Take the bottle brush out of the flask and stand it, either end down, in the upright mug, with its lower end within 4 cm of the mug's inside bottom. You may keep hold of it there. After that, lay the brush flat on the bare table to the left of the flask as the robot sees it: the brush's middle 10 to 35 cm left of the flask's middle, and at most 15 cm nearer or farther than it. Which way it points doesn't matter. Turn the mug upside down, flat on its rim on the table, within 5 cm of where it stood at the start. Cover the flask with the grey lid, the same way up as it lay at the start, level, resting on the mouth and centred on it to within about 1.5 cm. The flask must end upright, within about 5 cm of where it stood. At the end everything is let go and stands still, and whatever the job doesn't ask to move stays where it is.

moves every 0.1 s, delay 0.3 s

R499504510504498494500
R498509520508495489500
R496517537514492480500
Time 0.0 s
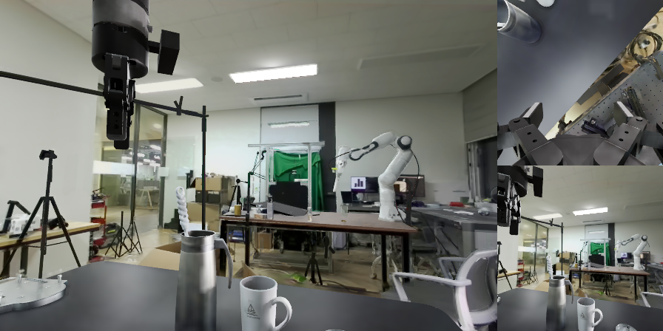C496 R455488338502600501541500409085

R495523550519489472500
R493527559523487467500
R492528563525486465500
R490528562525485465500
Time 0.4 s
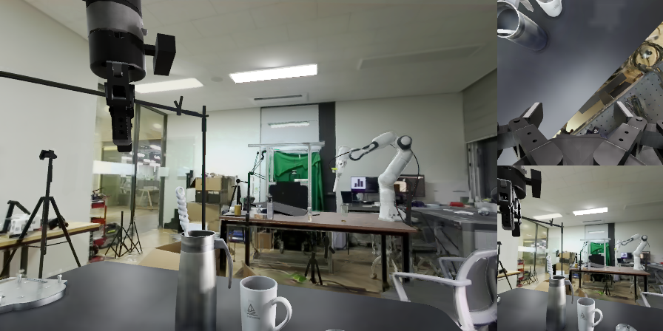C496 R456490344514599509545502411085

R489527560524486466500
R489526556523487468500
R489525553521487470500
R490524549520488472500
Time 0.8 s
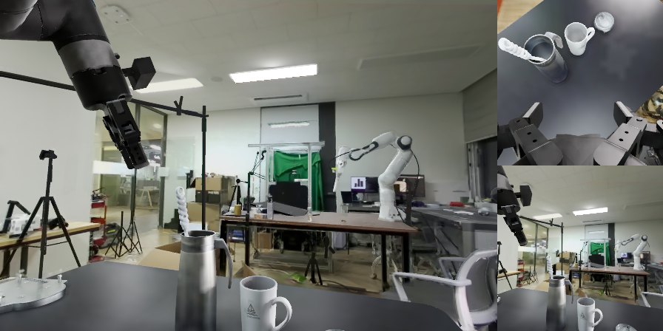C496 R454497362542584534558505418085

R490523546519489473500
R491521540517490476500
R492520535515491478500
R493515524510494484500
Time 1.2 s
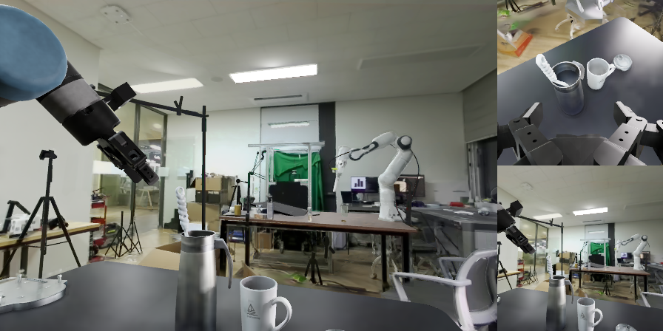C496 R453501374554567551566504425085

R495511514506496490500
R496508506503498495500
R498506502
R498505500
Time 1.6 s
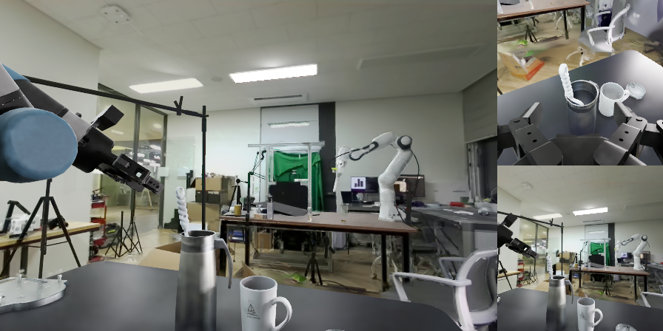C496 R451505382561550562571501430085

R499505499
R499504498
R499503498
R499501499
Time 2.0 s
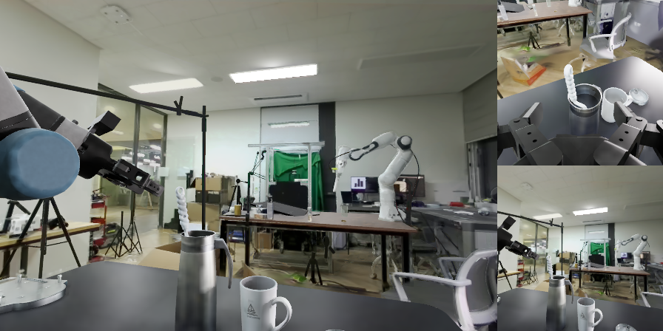C496 R451505383561548563572501430085

R500500499
hold
hold
hold
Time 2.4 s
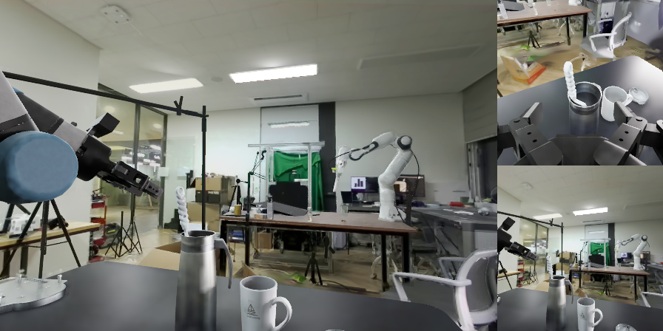C496 R451506383561549563572500430085

hold
R503503506503503496465
R505507513506507492465
R509514523512512485465
R512519532516517479490
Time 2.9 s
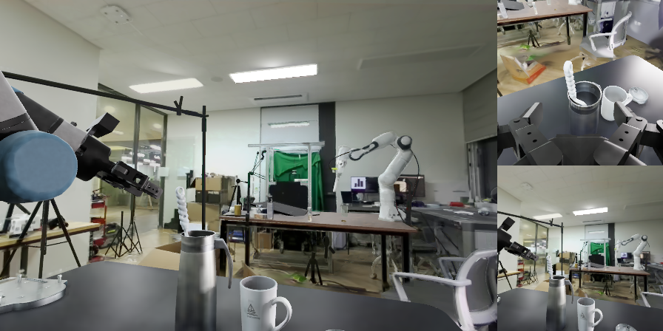C496 R451506382561549562572500430085

R515523537519521476477
R516527540521523474493
R519525536518519478490
R522523531514515483490
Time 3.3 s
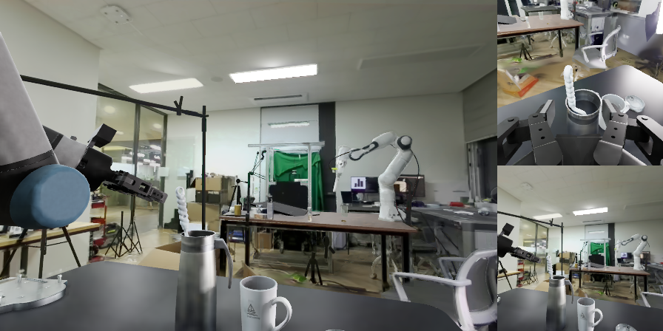C496 R454509389573534559564498423050

R523519524509510489490
R523514520505506494490
R518509514503503497460
R513505509502502499460
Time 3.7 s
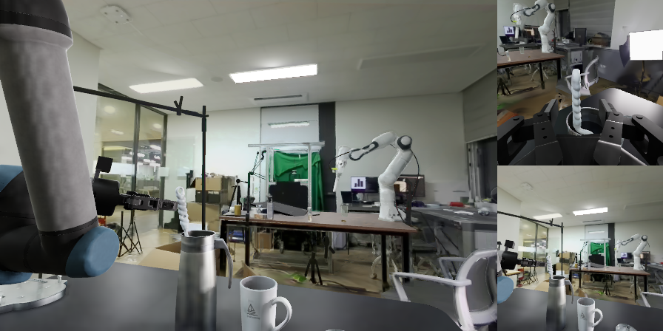C496 R459514397585512551551499414043

R508503505501501499460
R504502503501500500460
R502501502500500500472
R501501501500500500487
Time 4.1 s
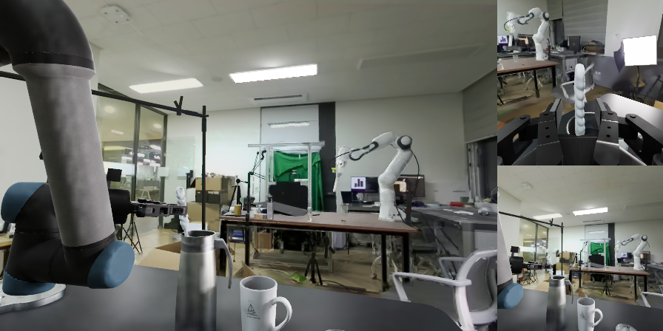C496 R462516400587509549549500413028

R501501501500500500488
R501501501500500500488
hold
hold
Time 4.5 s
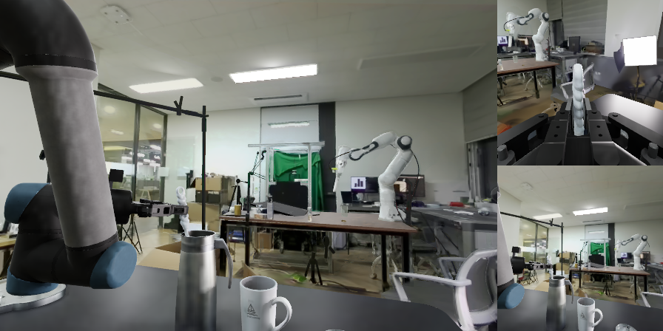C496 R463516401587509549549500413012

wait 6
R504492503498500502490
R508483508497500504490
R514467514495500508490
R519454519494500511490
R521440520494500512490
R520431519494500512490
R516416514496500509490
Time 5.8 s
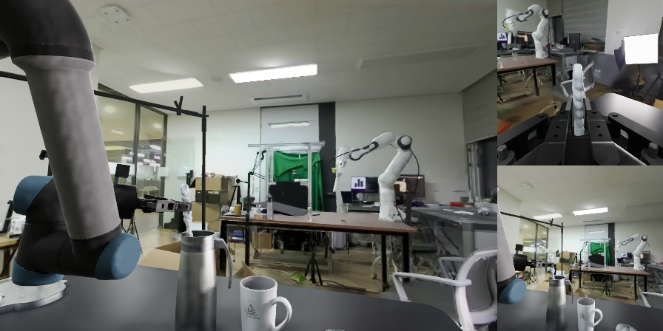C496 R466510404586515548549499413012

R511403509497500506490
R506392504499500503490
R503385501
R501381498
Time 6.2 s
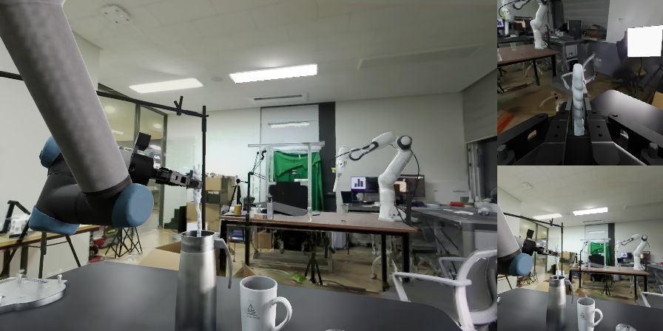C496 R470496409585524547549499413012

R501380497
R513390495
R525402493501499500490
R549429490501497500490
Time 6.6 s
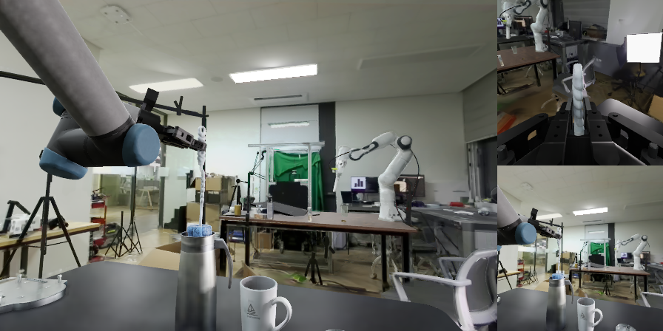C496 R472466410584526547549499413012

R570452488501495500490
R584485487500494500490
R592512486500494500490
R580542488500494500490
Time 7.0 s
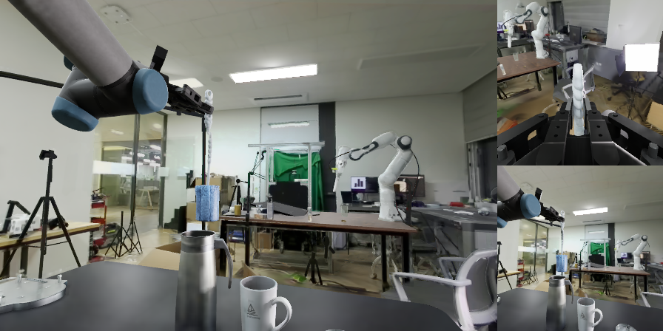C496 R479449409584526548550500413012

R566567489500495500490
R544579492500497500490
R526583495
R512572496
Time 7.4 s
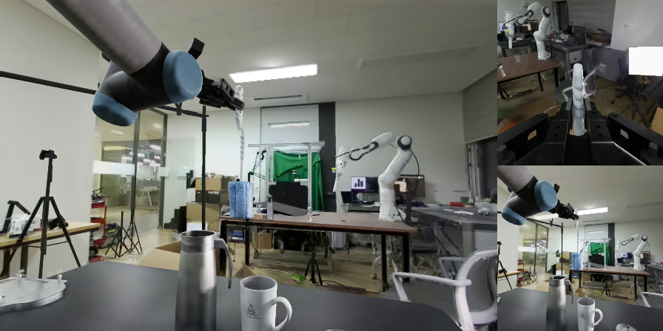C496 R502455406581526553555500416012

R504560497
R501541498
R499526498
R499514498
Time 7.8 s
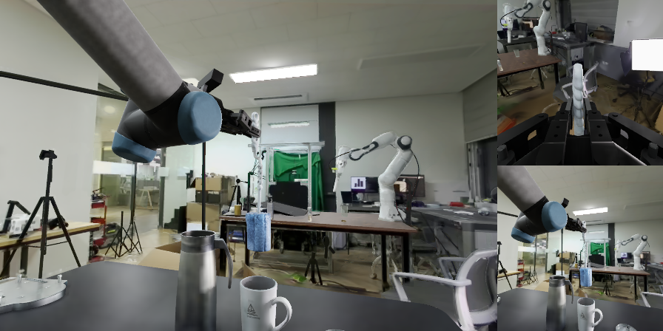C496 R507471406580526554556500417012

R499507498
R499504499
R499502499
R499502499
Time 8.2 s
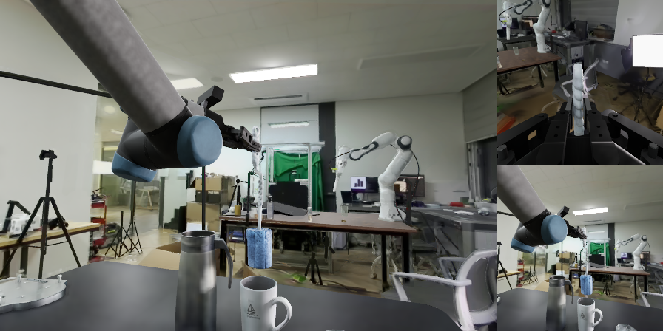C496 R507477405580526554556500417012

hold
hold
hold
hold
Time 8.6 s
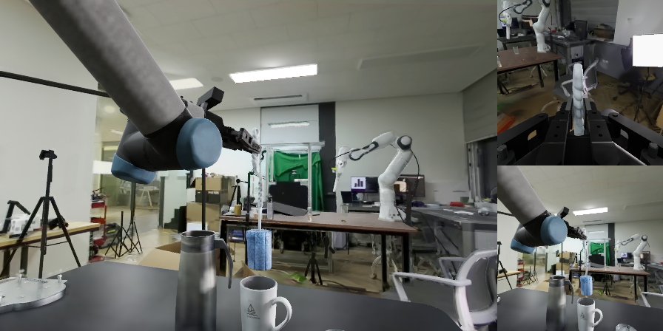C496 R507478405580526554556500417012

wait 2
R499509501
R498520502
R498535502
R498547503
R498556502
R499562502
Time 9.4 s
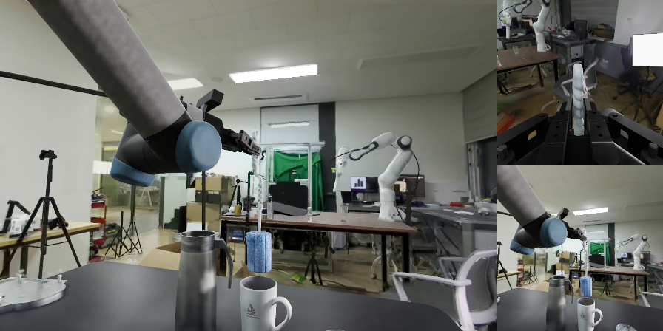C496 R506482405580526554556500417012

R499565501
R499566501
R499558501
R499551501
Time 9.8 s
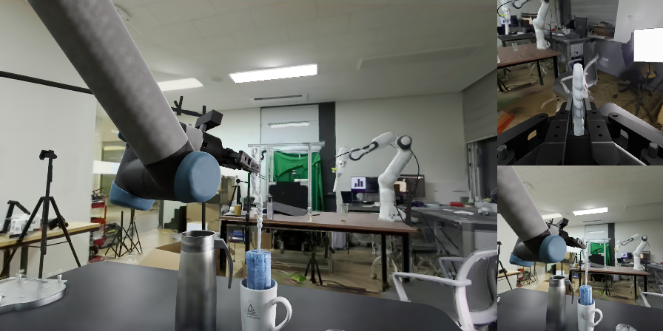C496 R506494406580526554556500417012

R499536501
R499523500
R499513500
R499507500
